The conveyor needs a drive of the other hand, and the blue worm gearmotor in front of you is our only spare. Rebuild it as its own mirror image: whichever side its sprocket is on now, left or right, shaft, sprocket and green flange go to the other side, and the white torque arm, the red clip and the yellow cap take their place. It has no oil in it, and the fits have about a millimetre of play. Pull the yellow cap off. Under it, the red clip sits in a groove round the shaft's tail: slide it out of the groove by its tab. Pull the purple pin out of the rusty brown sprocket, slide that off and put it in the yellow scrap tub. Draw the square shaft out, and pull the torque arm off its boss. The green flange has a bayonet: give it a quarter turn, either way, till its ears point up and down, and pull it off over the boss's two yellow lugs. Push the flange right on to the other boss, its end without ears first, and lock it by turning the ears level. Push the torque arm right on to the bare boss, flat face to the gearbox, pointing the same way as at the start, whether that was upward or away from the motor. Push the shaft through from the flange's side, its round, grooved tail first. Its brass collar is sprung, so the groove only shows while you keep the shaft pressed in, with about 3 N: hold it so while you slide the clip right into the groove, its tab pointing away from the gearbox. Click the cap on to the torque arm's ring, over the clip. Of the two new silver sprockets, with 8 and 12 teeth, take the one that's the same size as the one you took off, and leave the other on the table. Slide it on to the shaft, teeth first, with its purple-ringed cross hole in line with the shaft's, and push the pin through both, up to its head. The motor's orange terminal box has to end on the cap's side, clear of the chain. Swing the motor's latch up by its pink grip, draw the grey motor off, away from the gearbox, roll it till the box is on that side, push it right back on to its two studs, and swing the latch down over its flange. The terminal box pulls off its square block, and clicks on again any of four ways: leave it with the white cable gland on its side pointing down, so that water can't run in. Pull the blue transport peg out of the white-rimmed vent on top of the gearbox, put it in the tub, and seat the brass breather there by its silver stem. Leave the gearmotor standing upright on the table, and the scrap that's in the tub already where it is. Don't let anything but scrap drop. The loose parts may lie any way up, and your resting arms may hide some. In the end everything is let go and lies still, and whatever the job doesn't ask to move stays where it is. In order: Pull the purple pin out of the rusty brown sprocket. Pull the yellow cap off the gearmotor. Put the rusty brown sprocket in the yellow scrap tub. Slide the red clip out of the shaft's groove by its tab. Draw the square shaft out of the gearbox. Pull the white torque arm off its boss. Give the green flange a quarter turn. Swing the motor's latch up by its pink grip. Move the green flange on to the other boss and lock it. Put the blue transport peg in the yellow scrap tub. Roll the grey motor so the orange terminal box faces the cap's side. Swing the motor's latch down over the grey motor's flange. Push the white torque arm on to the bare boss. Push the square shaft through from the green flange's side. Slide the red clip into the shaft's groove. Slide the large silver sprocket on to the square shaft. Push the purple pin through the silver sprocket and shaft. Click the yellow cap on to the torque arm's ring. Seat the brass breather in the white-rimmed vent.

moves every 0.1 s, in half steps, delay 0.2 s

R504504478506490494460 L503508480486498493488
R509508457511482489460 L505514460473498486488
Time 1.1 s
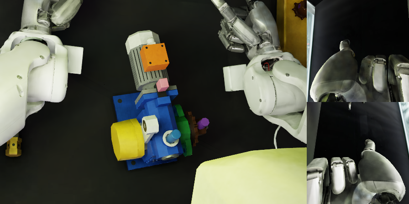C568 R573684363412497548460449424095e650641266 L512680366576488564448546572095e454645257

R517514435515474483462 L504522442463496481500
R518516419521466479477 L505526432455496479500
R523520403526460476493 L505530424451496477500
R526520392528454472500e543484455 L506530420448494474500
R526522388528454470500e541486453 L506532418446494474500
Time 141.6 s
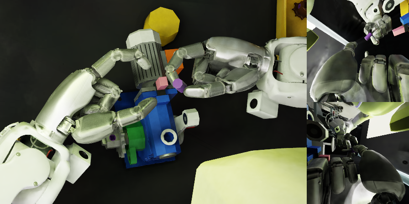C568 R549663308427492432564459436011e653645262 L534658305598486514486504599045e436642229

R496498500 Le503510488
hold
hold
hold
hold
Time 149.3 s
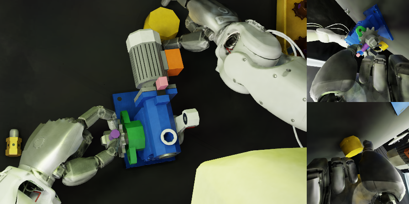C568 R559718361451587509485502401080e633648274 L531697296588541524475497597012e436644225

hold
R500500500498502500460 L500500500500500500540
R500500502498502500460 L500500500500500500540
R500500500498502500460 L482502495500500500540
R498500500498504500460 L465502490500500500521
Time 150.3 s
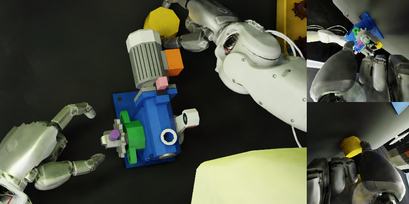C568 R559718360451587509484501401062e634647274 L519700294585548521477497597063e432636221

R513462489489510511490 L413538506492514560500
R526478476478520523490 L419534506492512554500
R537494464466526534490 L429530505493512548500
R541500455463528538490 L445524506494510536500
R540496449463530538490 L460518505496506526500
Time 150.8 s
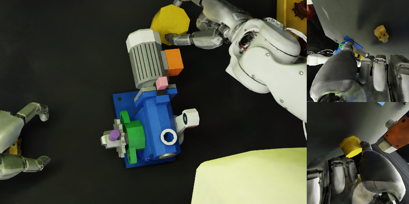C568 R563710356440580503474485405062e642645270 L498710295552585506492497600063e429625218

R540496445461530535490 L480508503499504514500
R538492442461530537490e551488457
R536492438461530537490e549484455
R534492436461528535490
R531494432459530535490
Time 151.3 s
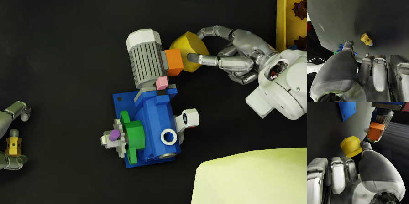C568 R572708343417555499464445425062e654646259 L491714295538592502496499600063e429624218

R527494432459530535490
R525498430459528535490
R521498427461530535490
R515502427462530533490e531472458
R513506427460530533490e525472464
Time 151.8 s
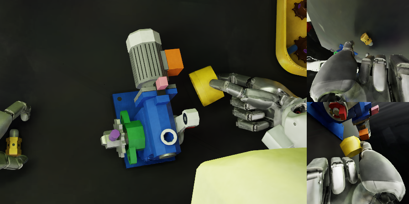C568 R580706322403521511477409466062e666643244 L491714295538592502497499600063e429623218

R508506436466526530490
R502508444470522526490
R484504465483512515490
R473502482496502504490
R481500491
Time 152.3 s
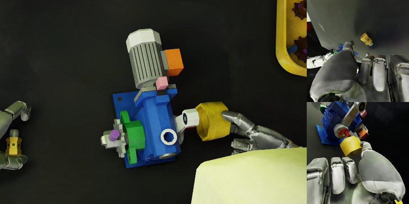C568 R581707306405500532500400499062e672638234 L491714295538592502497499600063e429623218

R494500496
hold
hold
R494500496 L496510500
R488502493502498500490 L492522499
R484502495 L492530497
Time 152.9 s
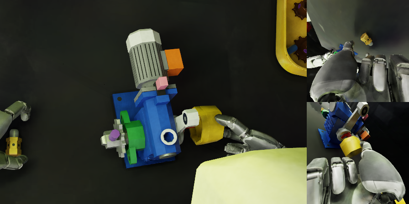C568 R578707304405499532501400500062e671639234 L491714295538592502497499600063e429623218

R482500495 L490532499
R482500495 L490530499
R482500497 L492526499502502498500
R480500497 L496514498
R480500495 L500504498
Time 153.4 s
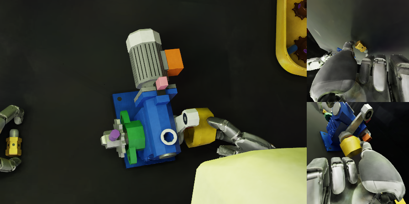C568 R574707303405499531501400499062e670641235 L488721296538592503497498600063e429627220

R480498495
R480498497
R480500497
R480500495
R488498497
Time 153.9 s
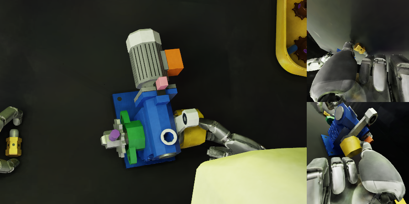C568 R569707302405499532501400499062e669644236 L487723295539592503497498600063e430628220

R496498498
hold
hold
hold
R498500500500500500525 L500500500500500500460
R498500500500500500525 L500500500500500500460
